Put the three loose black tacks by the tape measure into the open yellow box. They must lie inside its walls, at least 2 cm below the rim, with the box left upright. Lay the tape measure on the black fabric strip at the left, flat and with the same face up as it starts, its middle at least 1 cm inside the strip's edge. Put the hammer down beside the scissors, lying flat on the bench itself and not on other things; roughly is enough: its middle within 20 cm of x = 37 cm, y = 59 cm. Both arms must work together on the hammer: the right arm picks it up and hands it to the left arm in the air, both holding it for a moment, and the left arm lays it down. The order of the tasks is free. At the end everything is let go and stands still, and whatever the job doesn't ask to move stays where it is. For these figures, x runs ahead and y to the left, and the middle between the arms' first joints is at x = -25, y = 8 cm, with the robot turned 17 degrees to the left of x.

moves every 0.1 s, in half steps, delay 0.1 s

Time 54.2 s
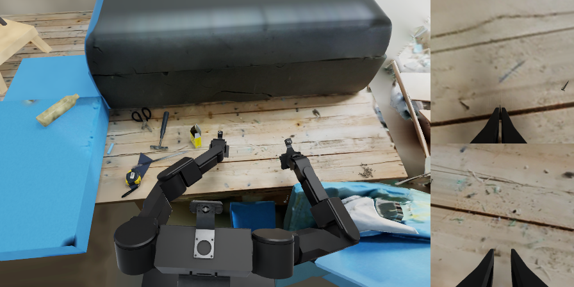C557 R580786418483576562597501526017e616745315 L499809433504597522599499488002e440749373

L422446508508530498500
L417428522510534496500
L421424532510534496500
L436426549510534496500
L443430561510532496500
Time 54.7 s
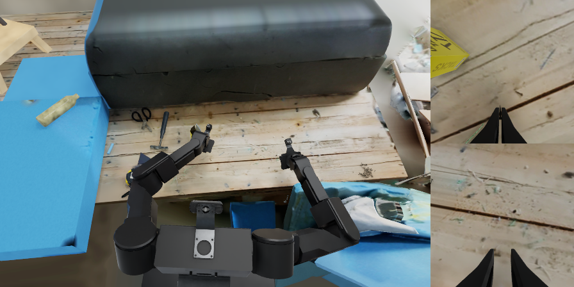C557 R580786418483576562597501526017e616745315 L481795438514596525590499457002e419742375

L449444571508522498500
L451458570504512498500e493440520
L459470566502510498500e507446520
L466486542
L470498537500502502500
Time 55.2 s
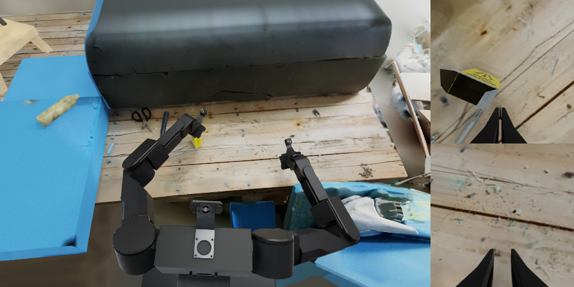C557 R580786418483576562597501526017e616745315 L473783452521594528581499442002e414730378

L486504535498510500500
L476498543498504500500
L490490537502504498500
L501508520
L502524510
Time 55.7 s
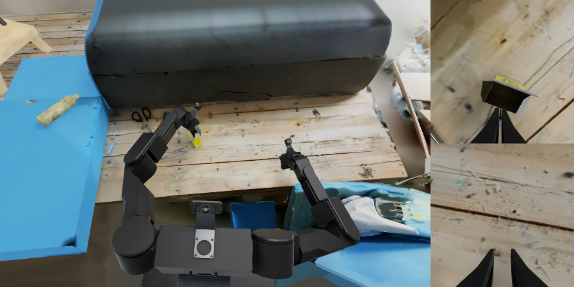C557 R580786418483576562597501526017e616745315 L467781461523593529577500437002e418725380

L504528504496502500500
L506522504
L504518506
L506514504
L508516500
